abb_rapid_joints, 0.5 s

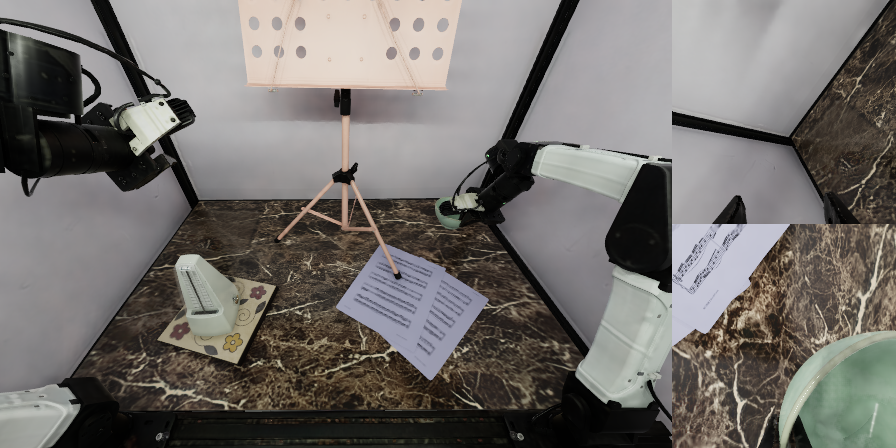R joints 3 112 98 -58 -15 -95, 444 -349 135, 28 26 -92, 95 9 31, 7. L joints -30 66 88 -48 -28 45, 318 305 406, 91 0 -40, -34 -52 -78, 44. Camera -86 1 580, 76 1 -65, 0 -100 -1
T_ROB_R: MoveAbsJ [2.9,111.9,97.9,-58.1,-15.1,-95.2], vmax, fine, tool0;
T_ROB_R: g_MoveTo 6.7;
T_ROB_L: MoveAbsJ [-30.4,66.4,87.6,-48.1,-28.3,44.9], vmax, fine, tool0;
T_ROB_L: g_MoveTo 44.2;

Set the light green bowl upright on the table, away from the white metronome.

T_ROB_R: MoveAbsJ [-1.8,123.3,107.7,-53.4,-16.8,-96.6], vmax, fine, tool0;
T_ROB_R: g_MoveTo 0.0;
T_ROB_L: g_MoveTo 44.8;
